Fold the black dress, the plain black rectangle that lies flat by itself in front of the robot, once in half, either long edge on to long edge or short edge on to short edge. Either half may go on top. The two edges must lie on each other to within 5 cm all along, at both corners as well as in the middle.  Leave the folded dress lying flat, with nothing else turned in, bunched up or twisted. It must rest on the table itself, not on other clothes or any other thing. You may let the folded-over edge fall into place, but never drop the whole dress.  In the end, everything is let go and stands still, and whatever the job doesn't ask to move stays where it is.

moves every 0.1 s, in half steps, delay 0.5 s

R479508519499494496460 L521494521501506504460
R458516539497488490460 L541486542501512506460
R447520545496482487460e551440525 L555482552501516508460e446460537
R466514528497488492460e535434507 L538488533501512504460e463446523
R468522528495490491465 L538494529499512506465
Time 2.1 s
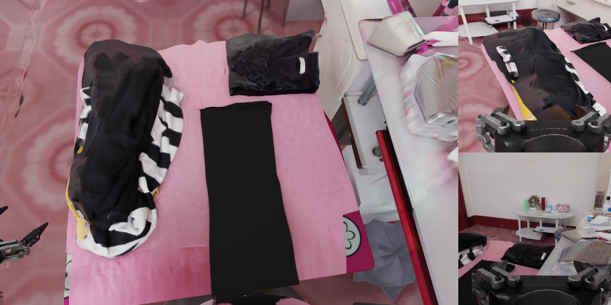C566 R610627303457527586590501544104e615642162 L394668292531557576594495466104e401630151

R458520539497488490477 L541490542501512508478
R447522545495484489491e550454547 L556484550503516508492e449466552
R466516528497488494500e534452529 L538488533501510504500e465458534
R468518528497488492500 L538496531499512504500
R462522541495488489500 L543494542501514508500
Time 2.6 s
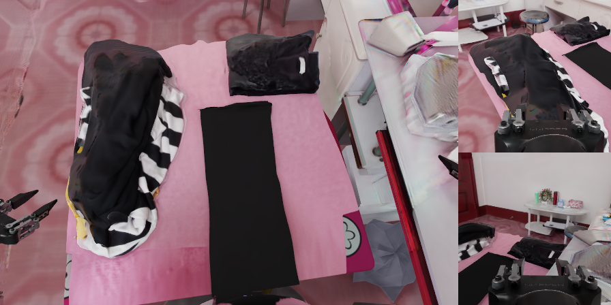C566 R602631311452533581585494553036e623634167 L402665301534558574590501457036e393624157

R449526546496484487500 L552490551501516508500
R470518528497490492500 L534492533501510504500e472474545
R470518530497490494500e526470546 L534492535501510504500e473470547
R460526541495488489500e532464565 L539500542501512508500
R449528546496484487500 L552496549501516508500
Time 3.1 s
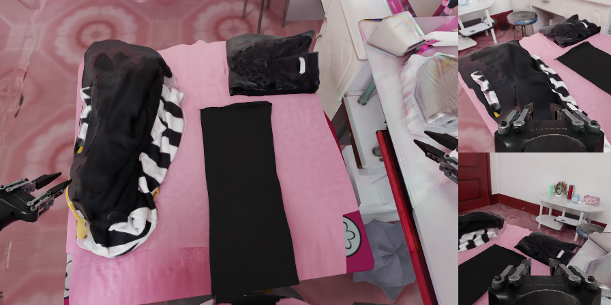C566 R590635321445539574577489563028e633625178 L414662312539559570585507447029e383618168

R472518530497490492500 L532498533501510506500
R474520531497490492500 L532500535501510506500
R464528540497488490500 L538502544501512506500
R452532544495486489500 L550502551503514506500
R472524528497492494500 L528504534501508506500
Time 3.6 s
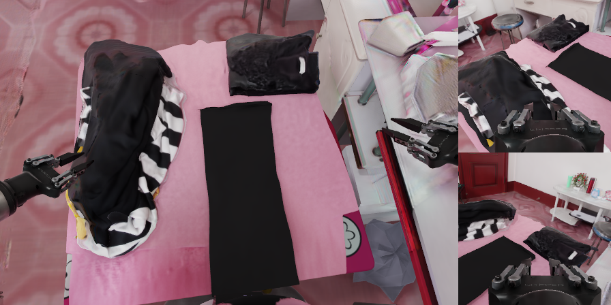C566 R579641331441547565567484572028e641619194 L425661323544561566577512438029e374615184

R472524530497490494500 L530508532497510506500
R464532540495488489500 L538510544497512506500
R454536544494484487500 L548512549499514506500
R474526529495490493500 L528510532499508506500
R474526529495492493500 L528514532495508505500
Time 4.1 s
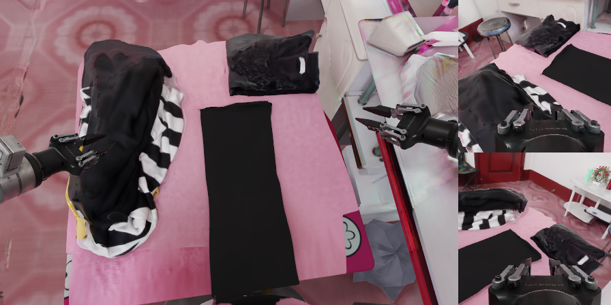C566 R570646339438553558558481579028e646615212 L435661333547562563570517431029e369615201

R467536536491488489500 L536520543491512507500
R454540540489484488500 L546520549489514507500
R476528531493492493500 L526512534494508503500
R478530529493494493500 L524516534495508503500
R469538536491490491500 L533526543491510507500
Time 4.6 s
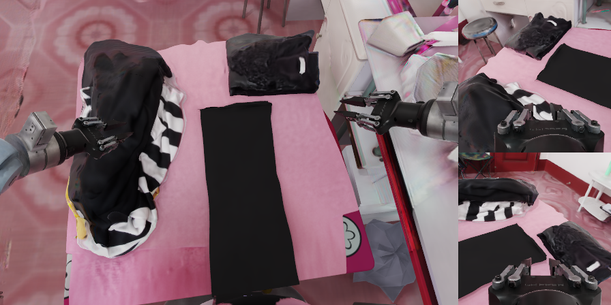C566 R562653348438560550549479585028e646613230 L444664342549566557562519424029e367615218

R456544540491486489500 L546528547489512507500
R476530529495492491500 L526516534495508505500
R478530527493492493500 L522520533495508505500
R471540536491488491500 L533528541491510505500e530474575
R458546543491486489500 L544532546491512507500e540466588
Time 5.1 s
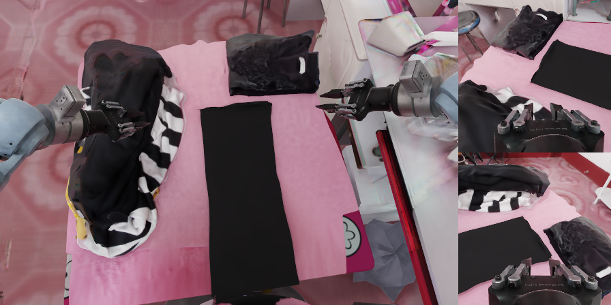C566 R553660356438568540538482591028e643611247 L452668351551572547554516417029e369614236

R478530529495494493500 L519520535495506505500
R480530530495494493500 L521522535495508505500
R471542536491490491500 L531532541491510507500
R458548541489486488500e432484582 L544536546491512507500e559472583
R480532530495492491500e455484550 L522524533494506503500e541470552
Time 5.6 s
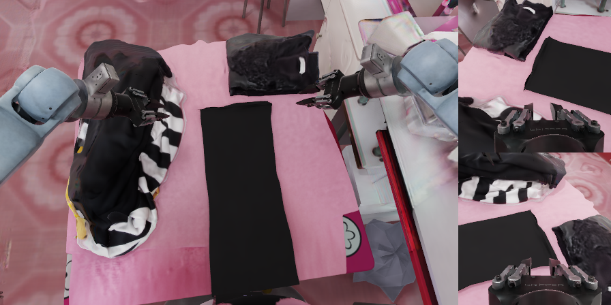C566 R543670365441576527525486596028e634609268 L463676361552578535543511411029e376612257

R484528532495494491500 L515526534493506505500
R473536539493490491500 L529532542493510507500
R462544539493488489500 L540538544493512507500
R482534530495494491500 L522528533493506505500
R486526526495496493500 L512524530495504505500e547486537
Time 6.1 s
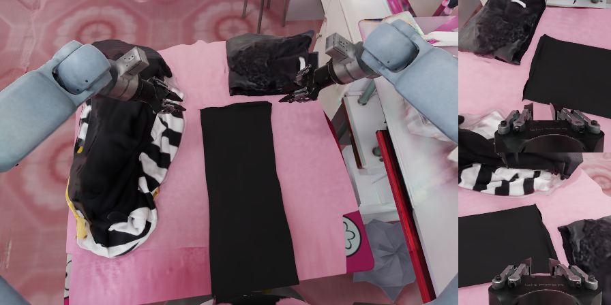C566 R535679373444581517515490598028e621608284 L472682369551582526535507407029e388607274

R487526524495494495500 L514522528495506503500e550486535
R483526522497494495500 L517520524495506503500
R491522519497498495500 L509516521497502504500
R492518513497498495500 L508516515497502504500
R494516511499496496500 L509512511
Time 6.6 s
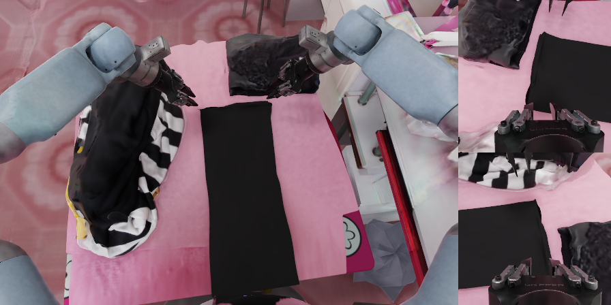C566 R528686380449586508507494600028e607608296 L479689377549585517527503404029e400606287

R497512510 L507510511500502502500
R497510508498498498500 L505510509e523494511
R497510506 L505508507498502502500e523492511
R495510505498498498500 L503506508
R497510504 L505504511500502502500
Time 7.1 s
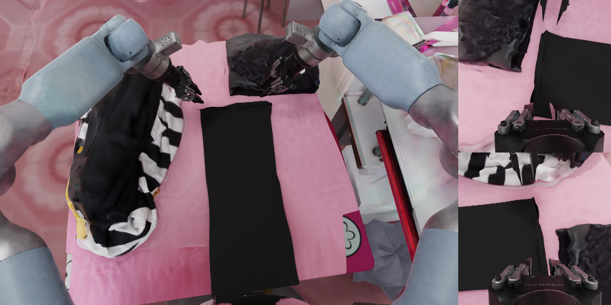C566 R524690384451587504502497600028e598609302 L483693381548587512524501403029e409605293

R497510506498498498500 L503506506
R500508502 L502506502
R500504502 L500504500
R502504500
R502504498
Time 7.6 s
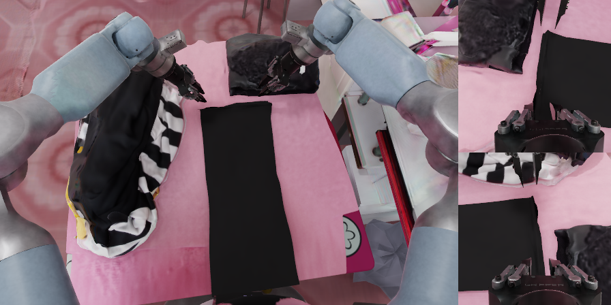C566 R522692386453588502500498600028e593610304 L484694384547588510522500402029e414605295

R500504498
hold
hold
hold
hold
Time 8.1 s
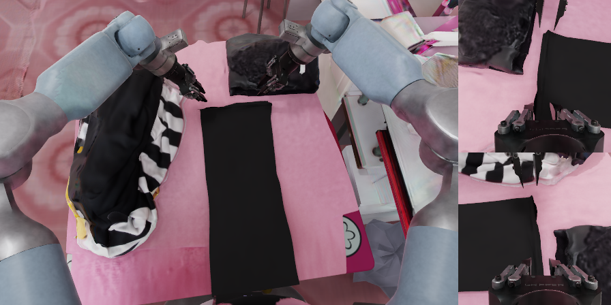C566 R522693386453588501500498600028e592611305 L485695384547588510522500402029e415605296

hold
R510526501 L507524509500502500500
R520550505500502498500 L514546516
R518542504 L509538509
R508534503 L501534506
R503532506 L499534508
R506536503 L504536503498502500500
R504530503 L502528502
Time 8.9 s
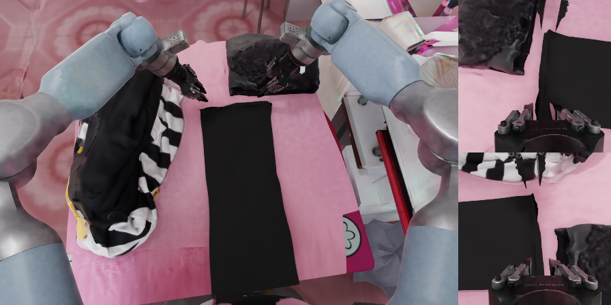C566 R524698386454589501500499600028e591613305 L487699385547588510520500402029e417607297

R502524502 L497522504
R500520502 L496522499
R502516502 L498518500
R502512500 L498510500
R502512500 L498510498
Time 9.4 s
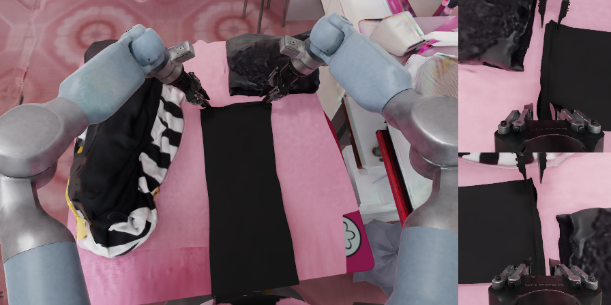C566 R525706387454589501500499600028e590617305 L487707386547588509519499402029e421612299

R502512500 L498512498
R502514500 L499516496
R500516498 L499516496
R500516498 L499516496
R501516496e494498503 L499516496
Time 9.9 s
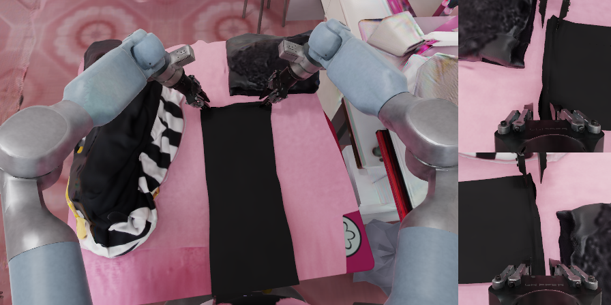C566 R525709387454589502500498600028e589619305 L487710387547588509520500402029e422615300

R503514496e494496503 L497514495
R505512495 L497512494
R503512494 L497512494
R503512494 L497512494
R503512494 L497512494
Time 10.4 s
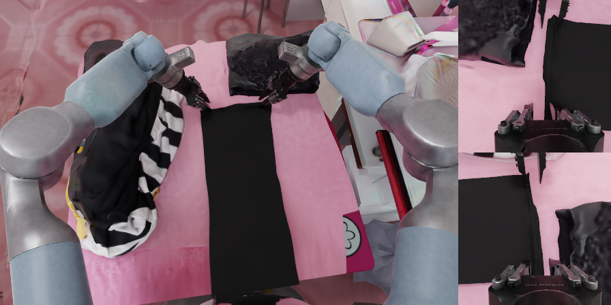C566 R525711388453588502501498600028e589620306 L487712387548587510520500402029e422615300

R503512494 L497512494
R503512494 L497512494
R503512494 L497512494
R503512494 L497512494
R503512494 L497512494
R503512494 L497512494
R503512494 L497512494
R503512494 L497512494
R503512494498500498472 L497512494498498500472
R503512494498500498472 L497512494498498500472
R504512499498502498482 L495514495498498502482
R505510495498500500491 L493512495498500502491
R505510495498500500491 L493510495498500502491
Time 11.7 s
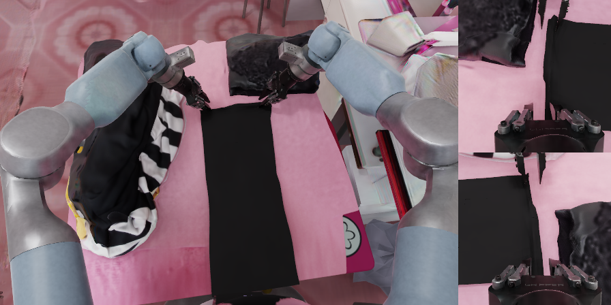C566 R525711388453588502501498600028e588619306 L487712387548587510520500402029e422616300

R505508495498500498491 L493510495500500502491
R505508495 L493510495
R505508495 L495510495
R505508495 L495510495
R505508495 L493510495
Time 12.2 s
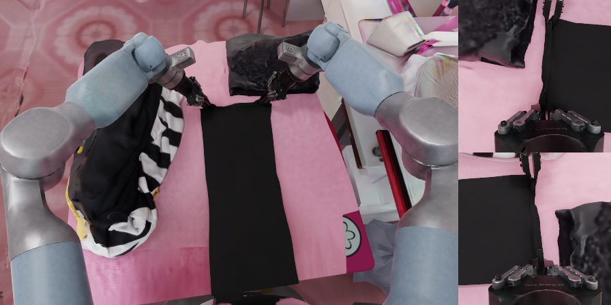C566 R524711388453588502500498600009e588619306 L488712387548587509520500402010e422616300

R505508495 L493510495
R505508497 L493510495
R505508497 L495510495
R505508495 L495510495
R505508495 L493510495
R505508495 L493510495
R505508495 L495510495
R505508495 L493510495
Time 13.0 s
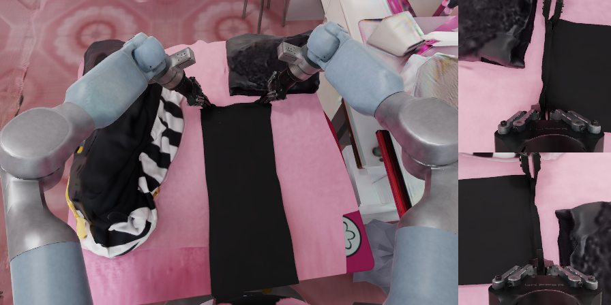C566 R524711388453589502500498600009e588618306 L488712387548587510520500402010e421615299

R505508495 L493510495
R505460495 L491462491497498504491
R507412493498502500491 L488416486
R506376497 L491380493498500502491
R508370499500500502491 L493372495
R507376491498498500491 L495376489498500500491
R508378485498500500491 L496378481496500497491
R510382469498500502491 L498382467496500497491
R510386455496500501491 L498388453496500499491
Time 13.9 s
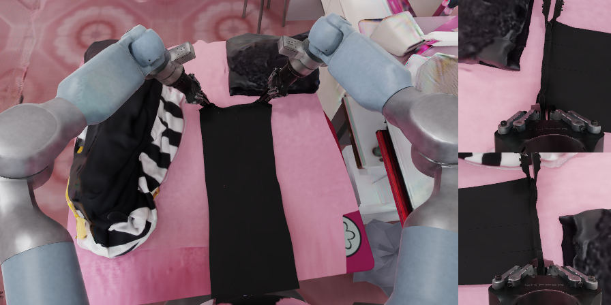C566 R524698385454589500500501600009e591612305 L487700384547588507519497402010e419608298

R511398437494498499491e539430463 L503400436494502499491
R512406427494498499491e542428455 L504408426494502499491e472424454
R514420415494498499491 L506420414494502497491e469422447
R511428407494498501491 L503428406496504499491
R510446415496496499491 L502446413496502501491
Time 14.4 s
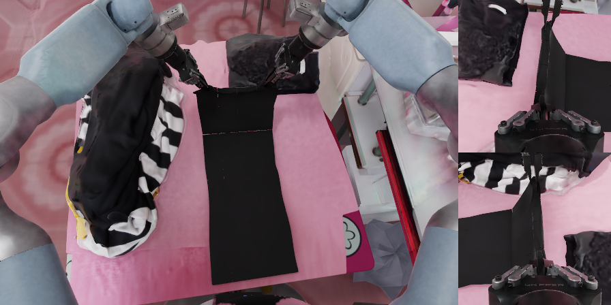C566 R525670376454588494498506600009e598597299 L488671375548588502519492402010e414592292

R510460429498496500491e531452454 L504460426496502501491
R509468435496498499491e522448455 L503468434496502499491e488452458
R510476459 L502476456e501450466
R506478454 L500480454498502502491
R508480441498500500491 L502480440
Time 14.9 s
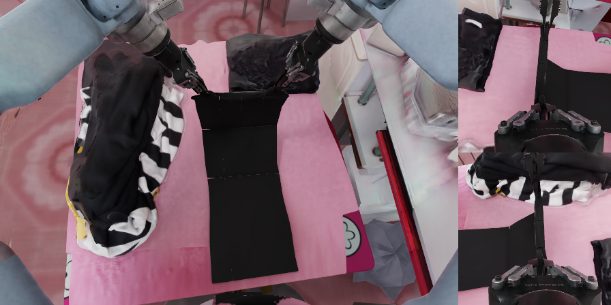C566 R528651355454588488496512599009e609584289 L490652354549587496517486402010e407577282

R509476431496498501491e519460452 L504476430496502499491
R506482454e503452462 L503482452e501458462
R510488455498500498491 L505490450e505452460
R508492439 L500492439498500502491
R508492428496498499491 L502492426494502499491
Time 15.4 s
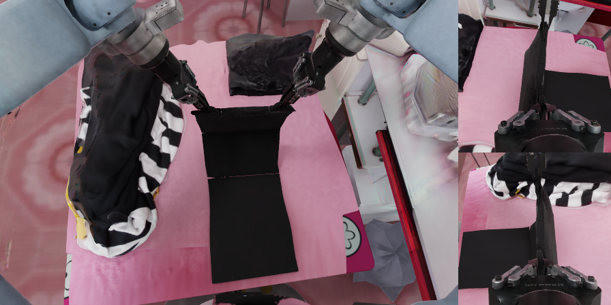C566 R529646342455588485495515599009e614577280 L491648341549587492515483403010e404569274

R505494452e505468464 L501496450
R506504452e501464462 L503504450e507466465
R510512441498500498491 L504512438496500499491e510458459
R508516428494498499491 L502516426495504503491
R505510452 L501512450
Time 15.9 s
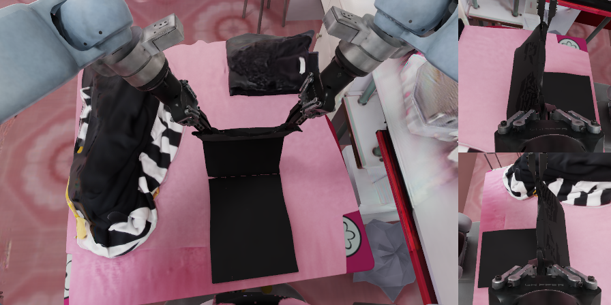C566 R530643326455587481494519598009e619571270 L493645325549586489514479403009e402562264

R506520458e502480470 L502520454498500500491
R507532450500500500491e503478466 L503532446496500499491e508478473
R508540439496498497491 L503540434494502499491e516468472
R504526458 L498528455
R503530462498498500491 L500532458
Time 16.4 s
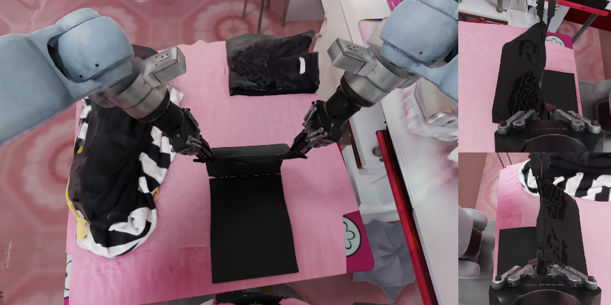C566 R532646311455586476493523597009e623567261 L494647310549586485512476404009e401556256

R506540456e505492480 L502542454498500500491e514482490
R507548446496498499491e503490478 L504550442494502499491e523476491
R505532462 L499534460
R503534464 L499534460
R506542458500500500491 L502544454498500502491e510492499
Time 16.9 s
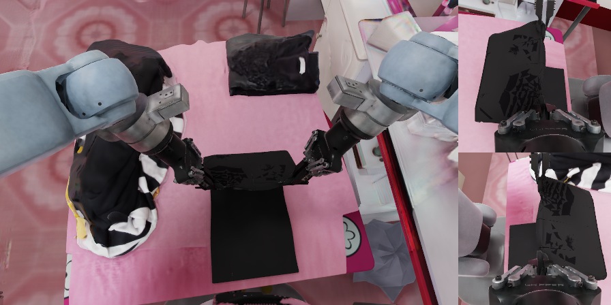C566 R533654300456586475492524597009e626566255 L495655299550585484512475404009e401553252

R507550446e506500485 L502550442e513492506
R503534464498500500491e495486491 L499536460
R505534462 L501536460
R505544460498500500491 L502548456498502500491
R505552448 L502554444494502499491
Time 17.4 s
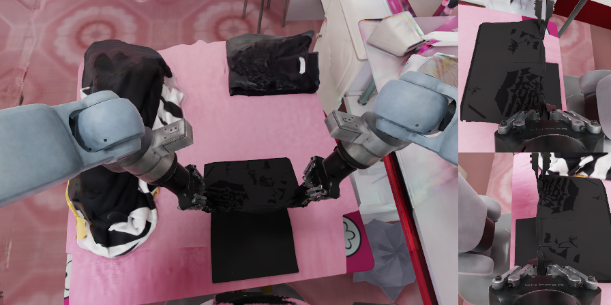C566 R534665288456585473491526596009e628567252 L496666287551584481511472405009e403552251

R505536464e500500502 L501536460
R504540468e497498506 L501540464
R506552471 L501552464
R505558460 L500558456
R504540470 L499542466
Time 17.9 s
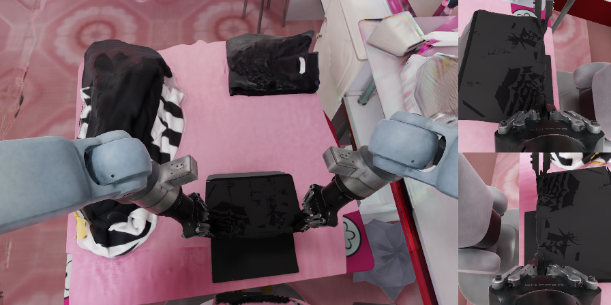C566 R535677278456585471491528596009e630569251 L497678277550584479510470405009e404553255

R503536480 L499538476
R503538490 L498538486
R504534488 L498536486
R503528492 L497528490
R503522494 L497522492
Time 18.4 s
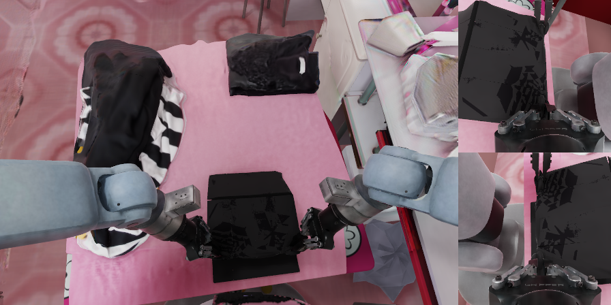C566 R536688269456585470491528595009e631572252 L498689268551584478510469405009e404558262

R502518498 L497518494
R502516498 L497516495
R502514500 L498512498
R504510503 L498512498e495514507
R504510503 L498510498e493514507
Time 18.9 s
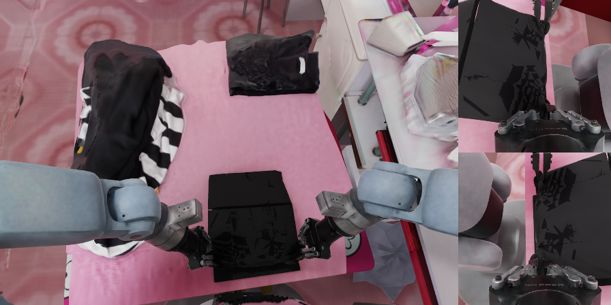C566 R536696267455585471491528595009e631575256 L498697266551584478510469405009e405562269

R503510505 L498510498
R504510503 L496510497
R503508505 L498506498
R503504505
R503502506
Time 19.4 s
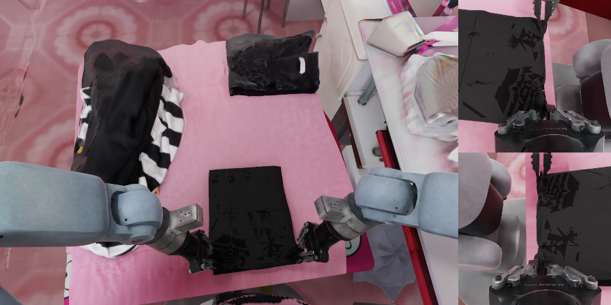C566 R536699266455584470491529595009e631577258 L498700264550584478510469405009e405565271

R503500506
R503500506
R503502506
R503502506
R503500506
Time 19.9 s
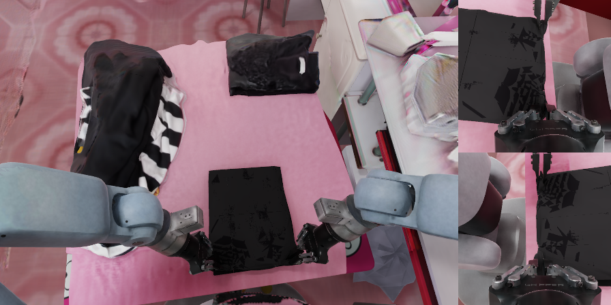C566 R536700265455585470491528595009e631577258 L498701264550584478510469405009e405566271

R501500504
R501500504
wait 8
R503492505500500498526 L496492501500500502526
R505484507500500498526 L494482503500500502526
R508458515500498500521 L490456513502500498521
R509434519500498502506 L489434519503500496506
R519418541 L475416535
R527408550 L464406545
R534408561e510484445 L457406561506498499500e459480400
R536410563e506488456 L455408563506498499500e468488411
R519446541 L476442543
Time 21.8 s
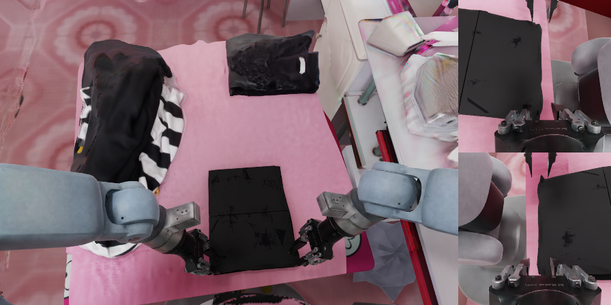C566 R539693268458586470490529595033e631574253 L495694265549584478510469405034e402561263

R502482518 L495480524
R494496497 L504496503
R495498495 L504496503
R495498495 L504496503
R495498495 L504496501
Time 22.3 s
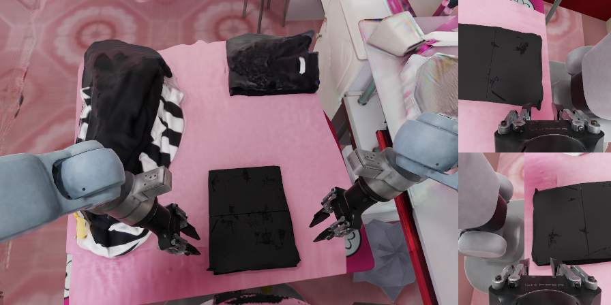C566 R547673280458585470491529595033e632569243 L485675274549585478510470405034e395555244

R495498495 L504498503
R497498495
hold
hold
hold
hold
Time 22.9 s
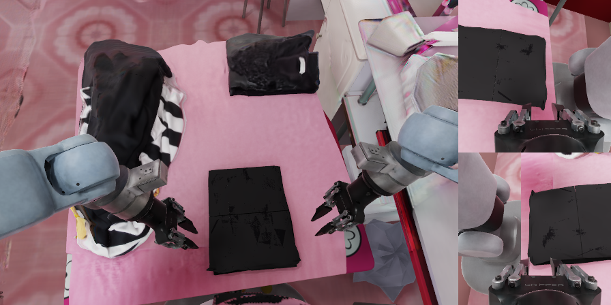C566 R547672281457585471491528596033e632569242 L485674276549585479510470405034e395555242

hold
hold
hold
hold
hold
